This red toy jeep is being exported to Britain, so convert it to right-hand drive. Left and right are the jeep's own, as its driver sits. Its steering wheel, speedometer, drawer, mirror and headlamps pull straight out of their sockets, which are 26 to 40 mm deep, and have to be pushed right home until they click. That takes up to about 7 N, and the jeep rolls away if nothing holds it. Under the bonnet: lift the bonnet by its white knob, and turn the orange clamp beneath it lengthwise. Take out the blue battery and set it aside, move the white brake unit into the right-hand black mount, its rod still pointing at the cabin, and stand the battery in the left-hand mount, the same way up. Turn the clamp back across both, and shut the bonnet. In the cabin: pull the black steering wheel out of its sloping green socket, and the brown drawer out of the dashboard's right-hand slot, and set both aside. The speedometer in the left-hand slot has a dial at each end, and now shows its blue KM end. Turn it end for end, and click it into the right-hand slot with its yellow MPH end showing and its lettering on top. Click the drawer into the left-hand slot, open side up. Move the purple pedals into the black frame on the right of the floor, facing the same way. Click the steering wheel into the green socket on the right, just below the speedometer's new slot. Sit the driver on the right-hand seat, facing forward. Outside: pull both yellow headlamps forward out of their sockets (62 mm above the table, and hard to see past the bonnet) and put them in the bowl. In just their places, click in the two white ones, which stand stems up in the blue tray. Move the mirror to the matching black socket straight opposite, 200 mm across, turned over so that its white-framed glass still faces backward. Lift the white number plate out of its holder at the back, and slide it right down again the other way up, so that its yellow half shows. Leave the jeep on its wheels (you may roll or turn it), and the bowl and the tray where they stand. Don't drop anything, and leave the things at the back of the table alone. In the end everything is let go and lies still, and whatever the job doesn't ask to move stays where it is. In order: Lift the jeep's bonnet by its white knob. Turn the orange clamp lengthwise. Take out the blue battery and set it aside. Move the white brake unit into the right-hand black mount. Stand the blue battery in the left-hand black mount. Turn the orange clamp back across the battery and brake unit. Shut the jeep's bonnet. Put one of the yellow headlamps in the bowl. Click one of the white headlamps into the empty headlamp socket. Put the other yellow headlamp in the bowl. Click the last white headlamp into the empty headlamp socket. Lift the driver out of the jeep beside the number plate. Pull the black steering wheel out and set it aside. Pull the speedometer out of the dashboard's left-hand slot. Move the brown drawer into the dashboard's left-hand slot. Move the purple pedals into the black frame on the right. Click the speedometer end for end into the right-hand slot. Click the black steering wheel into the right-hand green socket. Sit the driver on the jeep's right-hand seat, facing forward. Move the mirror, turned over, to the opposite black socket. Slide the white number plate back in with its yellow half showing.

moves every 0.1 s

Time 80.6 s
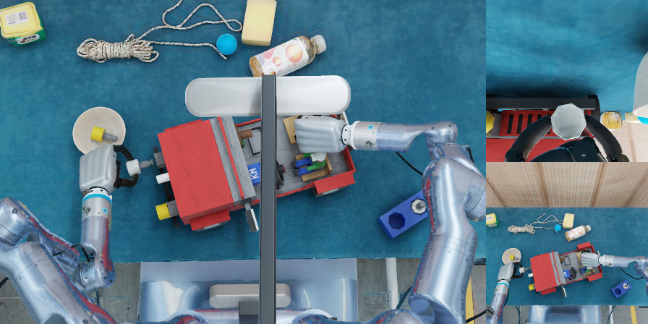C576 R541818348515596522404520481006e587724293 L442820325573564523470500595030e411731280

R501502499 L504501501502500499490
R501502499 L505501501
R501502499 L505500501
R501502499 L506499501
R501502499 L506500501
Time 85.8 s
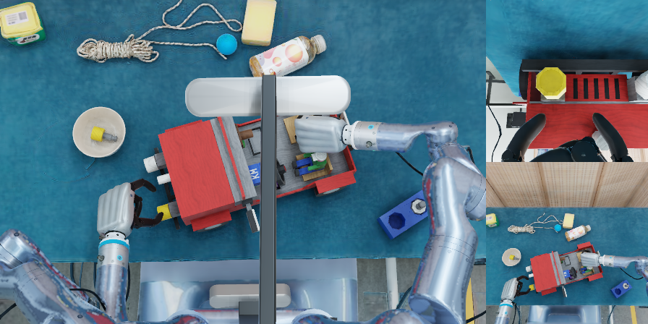C576 R542818348516596522404520482006e587724293 L457812304583550526470500595047e409744269

R500502498 L504506493
R500502498 L503505493500501498500e495506488
R500502498 L503504494e494505487
R500502498 L501504495501500499500
R500502498 L502504496501500498500
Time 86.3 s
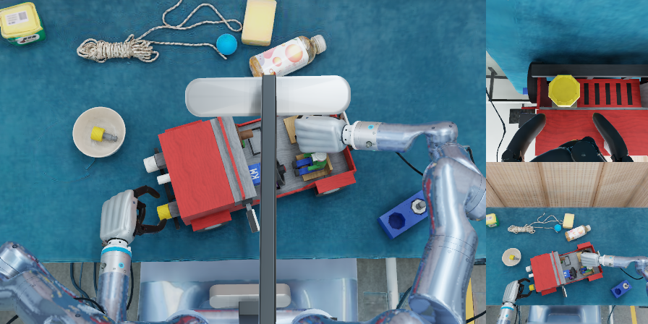C576 R541818348516596522404520482006e587724293 L459814301584547526470500596047e408747265

R500502498 L502503496
R500502498 L501502498
R500502498
R500502498
R500502498
R500502498
R500502498
R500501498
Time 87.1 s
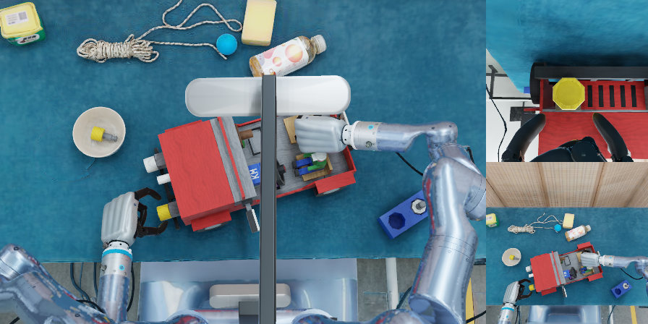C576 R541818348516596522404520482006e587724293 L459814300585546526471501596047e409747264

R500502498
R501502499
R501502499
R501502499
R501502499
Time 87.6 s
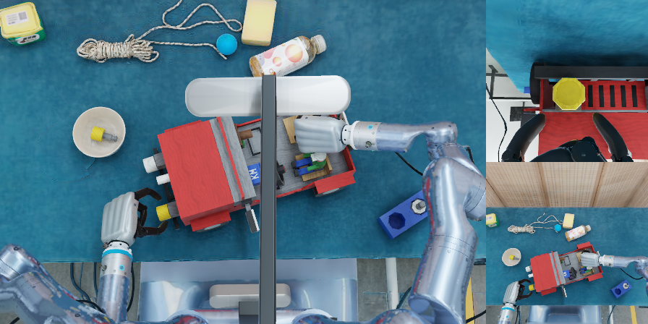C576 R541818348515596522404520481006e587724293 L459814300585546526471501596047e409748264

R501501499 L500508500501500501500
R501502499 L499516500
R501502499 L501517500
R501502499 L501514501
R501502499 L501507501500499500460
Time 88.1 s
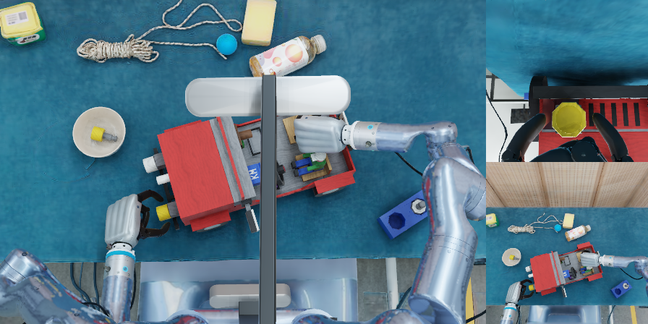C576 R541818348515596522404520481006e587724293 L460821300585546526471499596040e411751263

R501502499 L500502501500499500460
R501501499 L499500501500499500471
R501502499 L499500501500499500476
R502502499 L499500501500500500476
R502502499 L499500501500500501476
